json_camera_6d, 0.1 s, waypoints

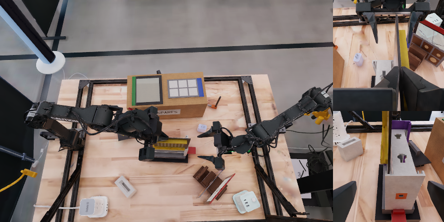R 140 146 852, -90 14 40, 5 -91 41, 79. L -6 98 756, 78 29 55, -5 91 -42, 3. Camera 1034, -1 -41 -91
{"right": {"position": [0.140, 0.146, 0.852], "rotation": [-0.423, -0.389, -0.818, 0.045, -0.911, 0.410], "gripper": 0.079}, "left": {"position": [-0.006, 0.098, 0.756], "rotation": [0.618, -0.301, -0.726, -0.047, 0.908, -0.416], "gripper": 0.003}}

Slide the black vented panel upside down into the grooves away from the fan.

{"right": {"position": [0.140, 0.147, 0.852], "rotation": [-0.422, -0.382, -0.822, 0.044, -0.914, 0.402], "gripper": 0.080}, "left": {"position": [-0.005, 0.110, 0.781], "rotation": [0.618, -0.299, -0.728, -0.046, 0.910, -0.413], "gripper": 0.000}}
